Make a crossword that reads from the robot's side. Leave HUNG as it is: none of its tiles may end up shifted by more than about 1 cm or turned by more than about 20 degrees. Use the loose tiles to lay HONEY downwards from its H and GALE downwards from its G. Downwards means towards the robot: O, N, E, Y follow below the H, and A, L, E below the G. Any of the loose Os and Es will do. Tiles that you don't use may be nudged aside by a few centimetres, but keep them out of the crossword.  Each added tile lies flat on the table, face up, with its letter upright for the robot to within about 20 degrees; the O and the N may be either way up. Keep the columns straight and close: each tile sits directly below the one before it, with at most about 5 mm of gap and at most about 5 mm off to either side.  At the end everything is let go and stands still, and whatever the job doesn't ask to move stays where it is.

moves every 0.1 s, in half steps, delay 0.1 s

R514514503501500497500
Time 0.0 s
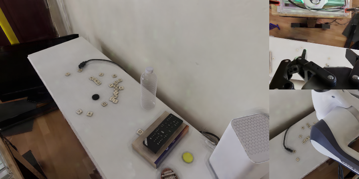C545 R408515374479596482426497567088e342442300

R528530507
R547550511504500494500
R561564510506500493500
R564566506506500493500
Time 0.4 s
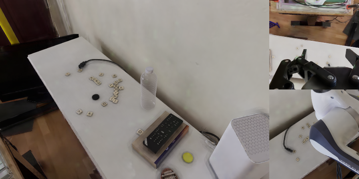C545 R412520376481597484426497568088e344441301

R568568505506500493500
R570568506505500492500
R571568508505498492500
R574570509505498492500
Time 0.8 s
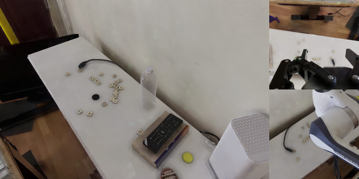C545 R421531378484598487427497568088e348440305

R574572509507498491500
R576572509507498491500
R575572507505498492500
R575572507505498492500
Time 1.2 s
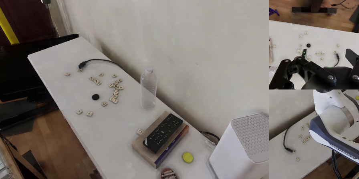C545 R431541380489599491427498568088e353438310

R576572509505498492500
R576574509505498492500
R576574509505498492500
R576572509505498492500
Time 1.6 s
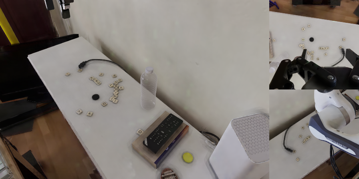C545 R441552383493600494427499569088e361438317

R573568507505498492500
R566562506505498492500
R560552506504498494500
R546536504
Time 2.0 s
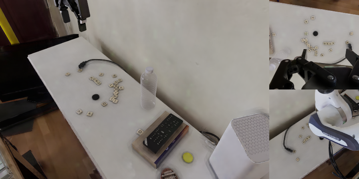C545 R449562384497600497428500569088e368438323

R540526505503498497500
R537520508
R534516507505498496500
R532514505
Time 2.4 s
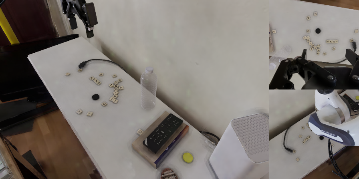C545 R453567385498600497427501569088e372439327

R529514504
R527512505
R527512505
R527512505506500498500
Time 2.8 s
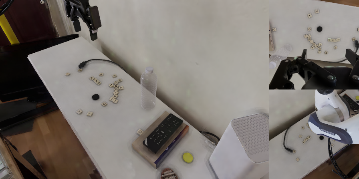C545 R455569385499600498427501569088e374440328

R523508504
R518504502
R513500502
R513498502
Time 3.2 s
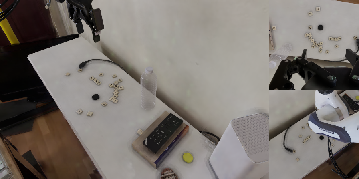C545 R457570386500600499427501569088e375440329

R511498500
R509498501
R504500501
hold
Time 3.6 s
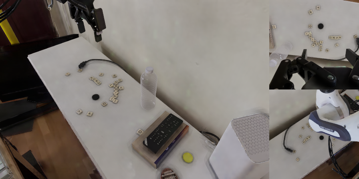C545 R458570385500600500427500569088e375440329

hold
hold
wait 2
R503516508500502500460
R508532516500504500460
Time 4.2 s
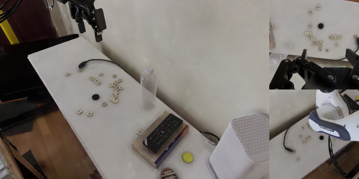C545 R458570386500600500427500569086e376441331

R516558526498508501460
R521578535498510501460
R521580539498510501470
R522586543498512501479
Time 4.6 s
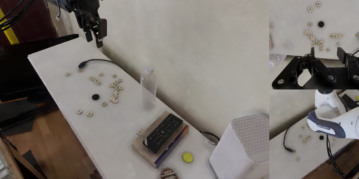C545 R461579388500600501429500570046e382443336

R524586547498514501489
R524588549498514501500
R517566541498512501500
R520568542498512501500
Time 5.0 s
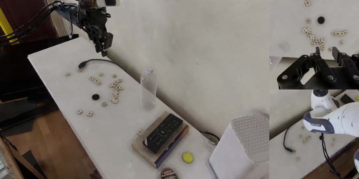C545 R464591393500600500432500573035e390448344

R520570544500512500500
R522578547499514498500
R516562539499512498500
R517568541498512501500
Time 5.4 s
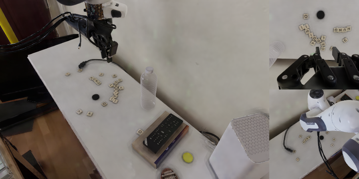C545 R467601398500600500434500575035e397455351

R518572544498512501500
R522580549500514500500
R517564541499512498500
R519570540499512498500
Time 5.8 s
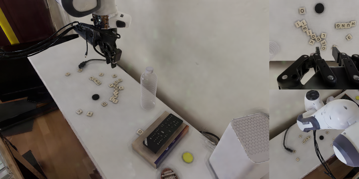C545 R470611402499600500437500578035e403462357

R519568540500514500500
R517566541500514500500
R516562539500514500500
R512556534500514500500
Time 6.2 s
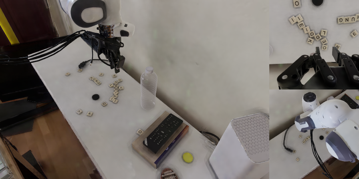C545 R473621406499600500440500580035e407470362

R509546531500514500500
R508536527499512498500
R505528524499512498500
R504522522499510498500
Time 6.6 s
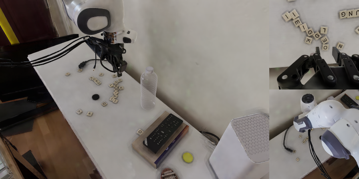C545 R474627408499600500443500582035e410476365

R501520521500510500500
R501518519500510500500
R499514515500510500500
R497512516500510500500
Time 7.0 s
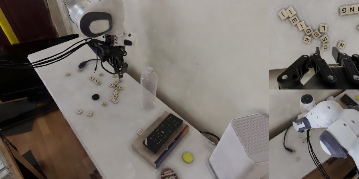C545 R475630409499600500445500584035e411479367

R497510514499508498500
R497506514499508498500
R494504513499506498500
R494502513500506500500
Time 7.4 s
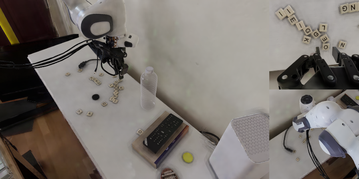C545 R475632410499600500446500584035e412480367

R495500510500506500500
R495498510500506500500
R495498508
R495498508
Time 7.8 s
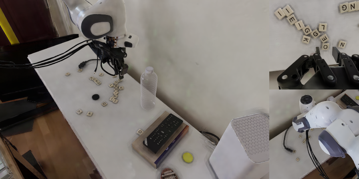C545 R475632410499600500447500585035e412480367

R494498507
R497500503
hold
hold
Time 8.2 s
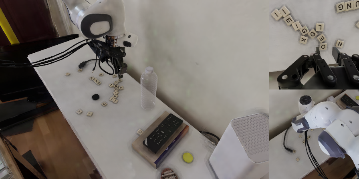C545 R475632411499600500449500586035e411480368

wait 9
R501510497
R499520498
R499522498
R500524500
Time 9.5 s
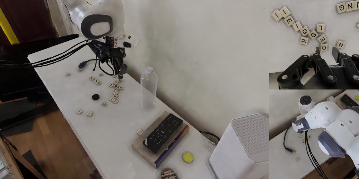C545 R474633410499600499448500586035e412481368

R503524503
R504520505
R505520507
R505520507
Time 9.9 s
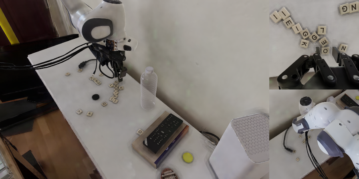C545 R474636410498600498448501586035e413483369

R505518507
R505516507
R503512509
R503510509
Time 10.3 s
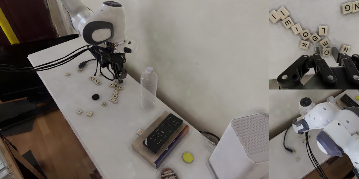C545 R474639410498600498448501586035e413485369

R503506509
R503504509
R503502508
R503502508
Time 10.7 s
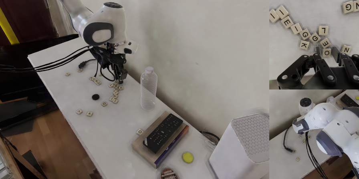C545 R475639410499600498448501586035e414486369

R500502506
hold
hold
hold
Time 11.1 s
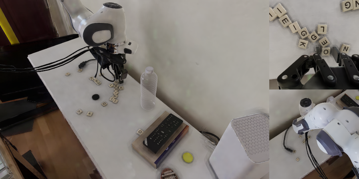C545 R475640411499600500448500586035e414486369

hold
hold
R499498498500500500465
R499500498500500500465
